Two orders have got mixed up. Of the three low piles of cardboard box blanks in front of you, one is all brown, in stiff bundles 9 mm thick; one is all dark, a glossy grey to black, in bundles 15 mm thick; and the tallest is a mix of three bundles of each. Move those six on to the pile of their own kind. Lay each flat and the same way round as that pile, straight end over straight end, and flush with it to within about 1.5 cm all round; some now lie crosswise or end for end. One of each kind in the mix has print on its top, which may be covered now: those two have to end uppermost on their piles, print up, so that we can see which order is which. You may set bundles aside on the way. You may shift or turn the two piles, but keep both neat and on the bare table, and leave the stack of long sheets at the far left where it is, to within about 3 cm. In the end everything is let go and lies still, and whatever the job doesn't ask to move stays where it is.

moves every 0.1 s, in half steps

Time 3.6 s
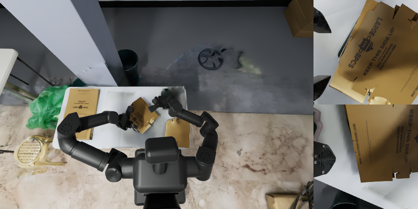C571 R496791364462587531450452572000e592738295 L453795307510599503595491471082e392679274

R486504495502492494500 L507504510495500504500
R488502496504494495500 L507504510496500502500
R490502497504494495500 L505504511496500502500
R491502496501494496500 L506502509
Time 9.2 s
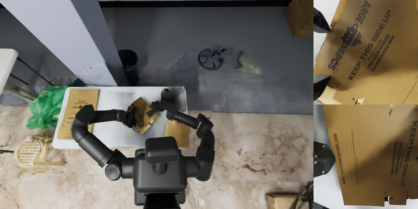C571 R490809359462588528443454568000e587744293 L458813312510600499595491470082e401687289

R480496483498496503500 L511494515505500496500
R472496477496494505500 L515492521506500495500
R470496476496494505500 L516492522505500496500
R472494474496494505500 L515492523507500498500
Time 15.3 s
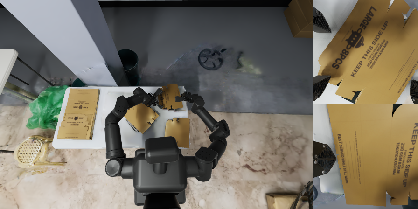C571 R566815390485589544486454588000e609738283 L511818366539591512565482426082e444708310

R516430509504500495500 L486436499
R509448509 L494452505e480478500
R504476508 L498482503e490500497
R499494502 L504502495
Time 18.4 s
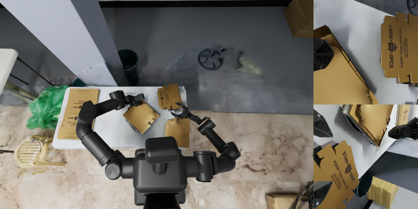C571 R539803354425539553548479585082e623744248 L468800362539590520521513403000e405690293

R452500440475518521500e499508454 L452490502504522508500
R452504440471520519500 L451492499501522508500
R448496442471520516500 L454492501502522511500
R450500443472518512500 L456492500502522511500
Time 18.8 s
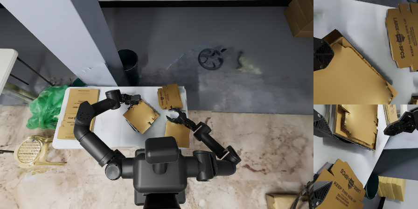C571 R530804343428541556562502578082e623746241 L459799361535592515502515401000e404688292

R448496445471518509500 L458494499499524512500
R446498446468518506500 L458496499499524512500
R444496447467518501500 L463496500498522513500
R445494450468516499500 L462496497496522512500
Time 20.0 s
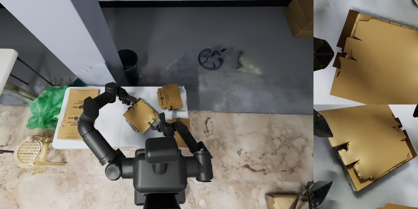C571 R501804315460586532588527539082e585767251 L440798358508599492453497412000e411685297

R442498465471502479500e446494584 L474504491491518516500e516510512
R442500465471500479500e526448655 L474506491491518516500
R457504471476498472500 L483506493491516516500
R474506481482496470500 L485504494492514514500
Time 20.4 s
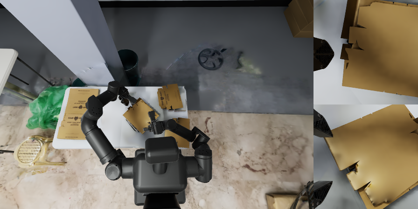C571 R489804306472595512592523532082e583759275 L436798357495599486443486419000e415686300

R483504490489496477500 L486504492493510510500
R485502494491498481500e474438583 L486506492494508508500
R483502490491498486500e469446566 L488506493494508508500
R483500493494496488500 L490504493495506506500
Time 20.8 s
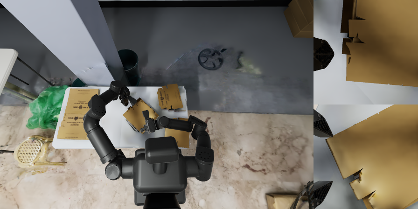C571 R486804304483599504594514532082e578747292 L434799355489598483439479423000e418687301

R489502495494498488500 L491504496498504506500
R490502493494500491500e478468531 L492502497496504505500
R492500497496500492500e482466531 L494502495496504505500
R494500498498498493500 L494504498
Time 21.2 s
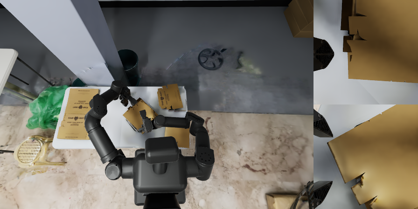C571 R484804303489599500594510532082e573741298 L433800355485597482438477425000e419687302

R492500497496498495500 L494504495498502503500
R493502492495500494500e481470523 L494504495498504503500
R495502494495500494500e482460529 L494504495498504503500
L495502496
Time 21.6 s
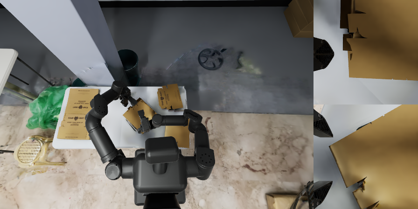C571 R482804301492600497594508532082e570737301 L432800355483597481437475427000e420688303

R500502503 L497502498
hold
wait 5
R502522501 L503522500
R500546503 L508544499498502499500
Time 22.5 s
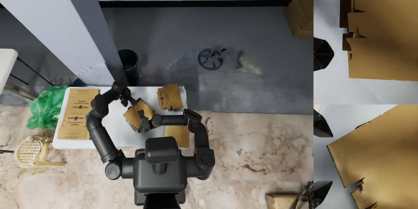C571 R482807302492600497594508532082e570736302 L432803355483597481437474427000e421689303

R504548501 L507548498
R504536498e496480512 L503536500
R501524498e496470519 L503524500
R504518508 L506518499
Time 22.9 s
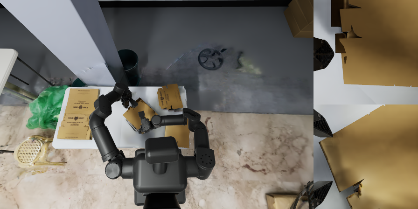C571 R482814302492600496594508532082e569734303 L433810354483596480436473428000e422695305

R497512508504500501500 L508512499498500499500
R493508510 L511508495498498496500
R490504507502500504500e496484509 L513504492
R489502509504500505500e496480512 L513504492498500496500
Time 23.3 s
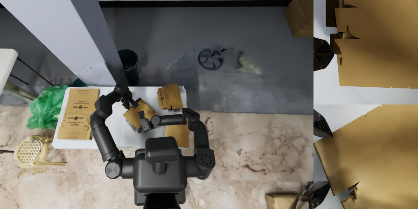C571 R480815303490599498594510532082e568733304 L434812352484596478436473428000e423696305

R495498514 L516502492496502495500
R493496510504500501500 L519502491
R492494511 L518502493498500496500
R489492515503500502500 L523502489496502495500
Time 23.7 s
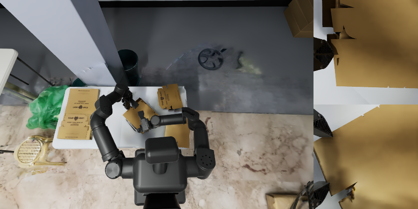C571 R479815304490600500594510532083e567731305 L435812352485596477436473428000e423696305

R491492516 L524502488496502495500
R489492515 L525502489496502495500
R489486515505502504500 L525496489498502493500
R489478515505502504500e500480510 L525490489498502493500
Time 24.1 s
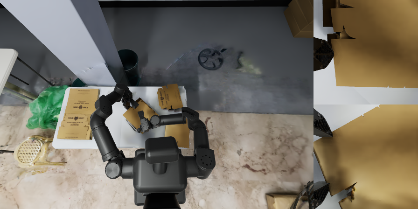C571 R479815304490600499594510532084e567731305 L435811352485596477436473428000e423696305

R491472516e501474513 L525484489496502495500
R491470516 L524480490496502495500
R491470516 L524480490498502493500
R491468516 L524478488498502493500
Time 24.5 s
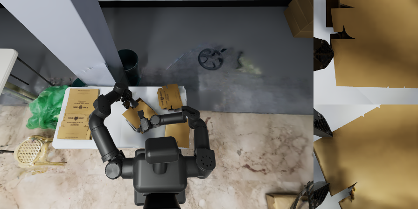C571 R480811304490600500594509532084e567728306 L435807352486596477436473428000e422694304

R491476516 L523486489496502495500
R491486516 L523496489496502495500
R491490516 L524500490496502495500
R491490516 L523502489496502495500
R491490516 L523502489496504495500
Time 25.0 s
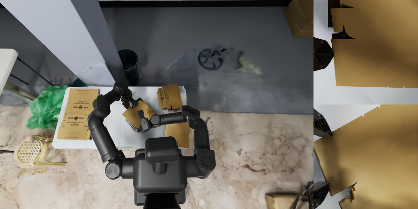C571 R479810304490600500594509532084e568727307 L435806352486596477436473428000e421692304

R491490516 L523502489498504496500
R491490516 L523502489498502496500
R491490516 L523502489496502495500
R491490516 L523500489496502495500
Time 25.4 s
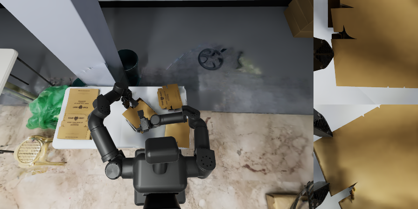C571 R479810304490600500594509532084e568727307 L435806352485596477436473428000e421692304

R491490516 L523502489496502495500
R491490516 L523502489496502495500
R491490516 L523502489496502495500
R491490516 L523502489498502493500
R502490514504496505500 L527500480496498495500
R515490513504490505500 L531500471495492496500
R527490514503486502500 L536498464494488498500
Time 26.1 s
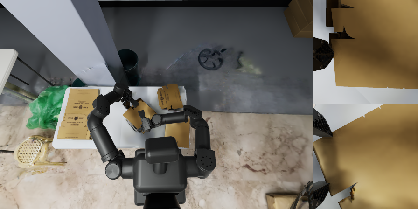C571 R483810304490599499592510537084e571726307 L436806350486596476440472425000e421691304

R529490514503484502500 L537498460491486499500
R538490513505482504500 L543498452491484499500
R545490513505478504500 L546498447491480499500
R551490515503474502500 L550496442490478497500
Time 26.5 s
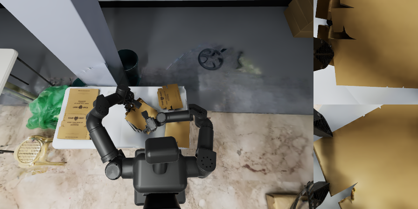C571 R493810303490599497586510551084e578723308 L440806342487595470453468418000e420689303

R553490516503474502500 L551496441490476497500
R553490516504474505500 L555494438488476499500
R554492514504472505500 L559494439490476497500
R554492517503472502500 L565492441490476497500
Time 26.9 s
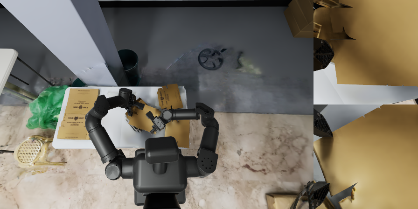C571 R506810304490599495573511567084e587718307 L446806332492592462472462412000e420687303

R553490516502472501500 L565492441490474497500
R551490518502470504500 L568490441491474496500
R550490517502470504500e534490490 L570490442491474496500
R544490515502472504500e530494490 L570490445489476495500
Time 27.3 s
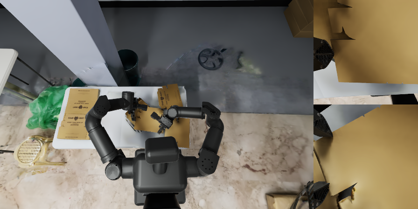C571 R520810307492599493557510582084e594714306 L455805321499590456491456411000e420686303

R536490512501474506500 L567492450492476494500e494512498
R536490512499472504500 L572492446490474493500e491516499
R538490513499470504500 L577490445490472493500
R516490509501482506500 L558490465495484494500
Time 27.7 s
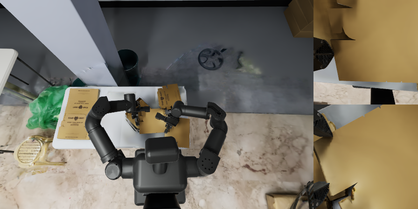C571 R530810310493599492540510591084e600712304 L465805311508587451509451413000e419689303

R505490504501486506500 L548490475496490492500
R506492502499482504500 L549490477496486492500
R510492503499482504500 L554490473496484492500
R508492503498482506500e513472499 L555490476496486492500
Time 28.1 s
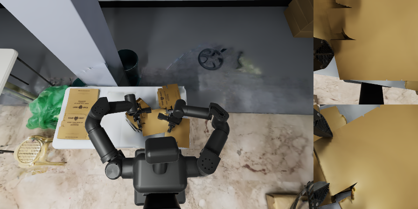C571 R536810312494599491529511595084e603711303 L470805305515585450518448417000e418691302

R507492500498482506500e512466501 L555490476496486492500
R508490503501482506500 L555490478498484493500
R504492501499482504500 L555488478496484492500
R504494501499482504500 L556488481497486490500
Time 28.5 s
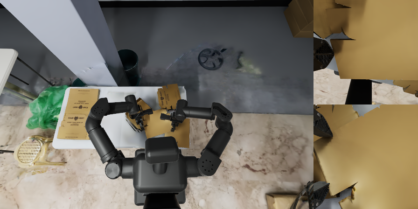C571 R541810314495599490518510598084e606706302 L477805299522583449527445421000e418693302

R506494499498480506500 L557490482497484490500
R507494498498480506500e512466497 L559488481497482490500
R511496498498474506500e514462495 L569488476497478490500
R519496501496468505500 L580488472497472490500
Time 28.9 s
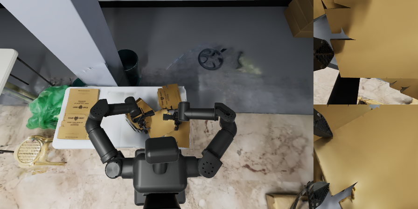C571 R547810317496599490503510599084e609700301 L486805293531581450537441428000e416697301

R506496492496480505500 L559488486499482492500
R506496492498480503500 L560488492500482490500
R514498498498472503500 L574490487498474489500
R511498491495474504500 L569488486498478489500
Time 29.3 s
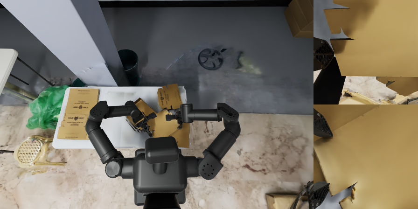C571 R553810319498599490488510599084e612695299 L496805287540578452546438436000e415701300

R510498490495476504500 L568490492500478490500
R512498494495472504500 L573490491500472490500
R514500491495470504500 L580490489498470489500
R514500491495472504500 L580488492498472489500
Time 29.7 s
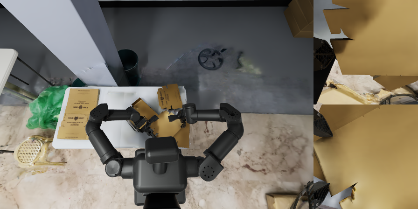C571 R558810322500599490471510595084e614691297 L507805280550575457553434447000e413706298

R514500488493472502500 L580488496498472489500
R513500489493472502500e514496488 L578490498501470488500e489542485
R511504488493470502500e514502488 L582492500501468488500e490548480
R511508485492470504500 L584492500499466487500
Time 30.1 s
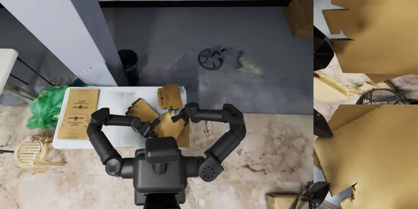C571 R563810325502599490453510588084e616690295 L521806275561571465559430460000e412715295

R510508483492474504500 L575492503501472488500
R509510481493474502500 L571496507503472490500
R510512483493470502500 L577500509503468490500
R507512478492474501500 L567498510501474491500
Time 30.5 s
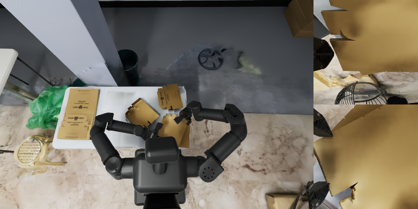C571 R566811327503599490438510578084e617689294 L534807270570567475561426473000e413725292

R507514478492476501500 L568500512503474490500
R506518482494472501500 L574504517504470488500
R505518476492476501500 L563502516501472491500
R504518474492476501500 L563502516503472492500
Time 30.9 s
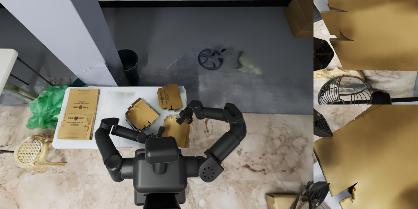C571 R569813329505599491426510567084e616689295 L546809267576563486561423484000e419736289

R508520476494472501500 L571502517505470489500
R504518471492476501500 L563500516503474490500
R503516472492482501500 L545502523502478494500
R500522476494490501500e502518501 L524510532505486496500
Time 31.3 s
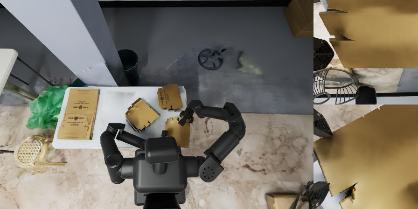C571 R570815329507599491418510556084e615690296 L556810265580559496559420492000e425746284

R497530473494496501500e500524503 L508518533504492498500
R497528478494498501500 L500520530506494499500
R494522481 L501518523504496501500
R494512488497498500500 L501510513502498501500
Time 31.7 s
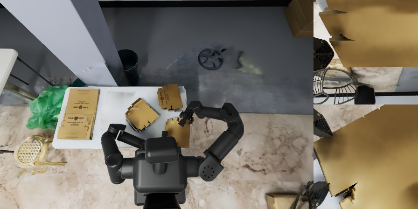C571 R571819329507599491418511556084e615692296 L557814265581559497559419492000e426748283

R496506495 L498506506
R496502502502500501500 L497504498499500502500
R499498509 L497504490497500500500
R498490516504500501500 L498492486494502501500
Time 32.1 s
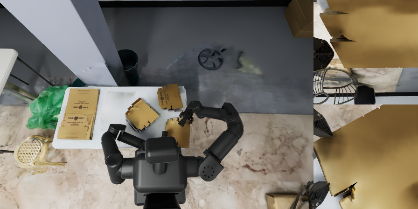C571 R571819329507599491418511556083e615692296 L557814264580559496559419493000e426748283

R499482522507500500500 L496482482494500501500
R499458522507500500500 L499454484496500499500
R500438517507500500500 L501434488496500499500
R498456513e521488481 L502452497
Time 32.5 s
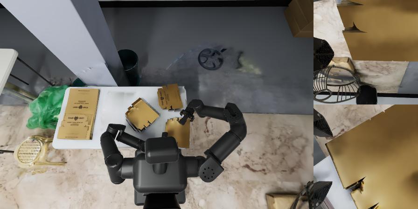C571 R571811333507600495417508556083e617689294 L556806260580559494559420496000e425747283

R497484508e513502489 L502480504
L499500504
hold
hold
hold
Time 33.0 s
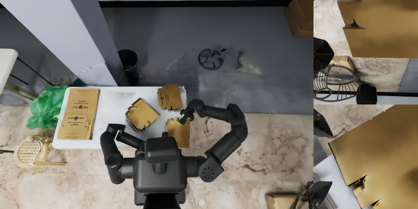C571 R571810333507600496417508556083e618689293 L557805261580559494559419496000e424747283

hold
hold
hold
R480498510500502503460 L471492509500502507540
R461496523502504507460 L444484519499502514540
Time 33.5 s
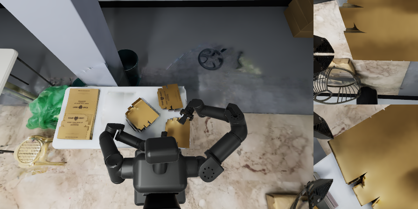C571 R568810334505600496418507557066e617689294 L552805262578562493562422496016e422744284

R457494525504502508460 L446480523502502511540
R457496525504502508460 L447482521502504511540
R450496528505502511460 L437486521499504514540
R449494529505502511466 L438484527502502514533
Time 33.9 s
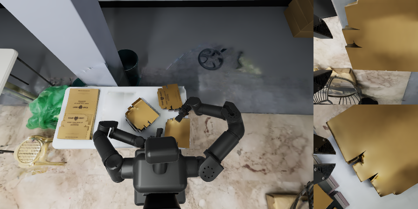C571 R560809339500600499419500558019e614690297 L542802265572569492569428495062e414737285

R450494528505502511482 L436488527502502514519
R447496528506504509500e487518511 L434490526502504514508
R451496526506504509500e487520511 L437490528502504514500
R449496522505502511500 L437490528502504514500
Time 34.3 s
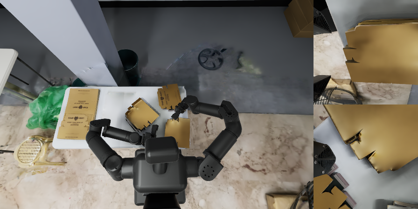C571 R549808345492600503420492560000e611693299 L527800271563577490577436493081e405726284

R447496526505502511500 L436492530504502515500
R448496524506502509500 L436494530504502515500
R448496524506504509500 L437494528502504514500
R446494523506504509500 L435496532503504517500
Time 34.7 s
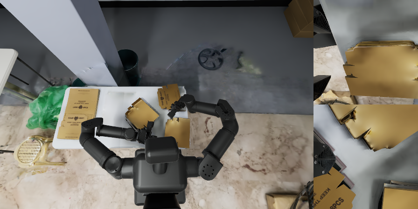C571 R539807350486599507423484561000e607695302 L513799276554584490583446491081e398717282

R447494521506502509500 L437498536503502517500
R446496520505502511500e483520510 L438498537504502515500
R446496520505504511500e483524510 L435500539504502515500
R444496519506502509500 L437502536504502515500
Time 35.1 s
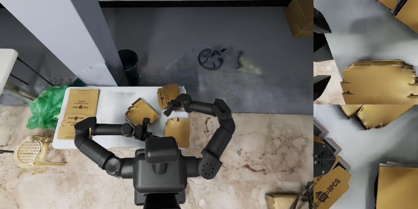C571 R529806354480597511425477562000e604698304 L500799283544590491589456488081e394711279

R443494518506502509500 L437504538504502515500
R443494518506504509500 L436504537504504515500
R445496517506502509500 L436506537504502515500
R442496515506502509500 L437506536504502515500
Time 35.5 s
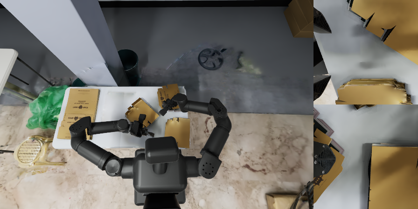C571 R518805358474595516428470563000e599700306 L488800290534594492593466485081e391706277

R442496515506504509500 L437508536503502517500
R443494513506502509500e478524506 L438508537503502517500
R443494513506502509500e478528506 L438510537504502515500
R442496512506504509500 L437512538504502515500
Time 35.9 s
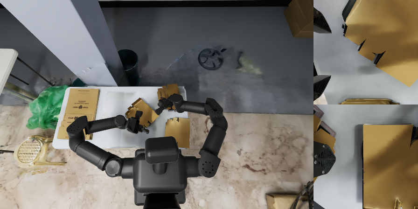C571 R507804361469593521432463563000e595704308 L475801298523597494596477483081e391703276

R440496511506502509500 L439512540504504515500
R447496511505502506500 L447512536505504514500
R456496510505502506500 L457512528503502512500
R461496506504502505500 L464510518501502508500
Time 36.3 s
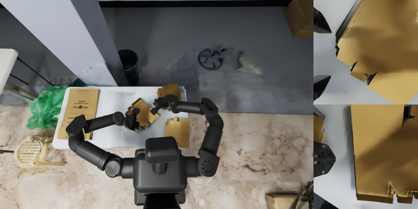C571 R497803363465590525434457562000e589706309 L465803304514599496597486480081e391702276

R472498504502502504500 L471508516501502508500
R476498505 L476508512501500506500
R482500504502500504500 L483508510501502506500
R485498504e496512499 L485506507
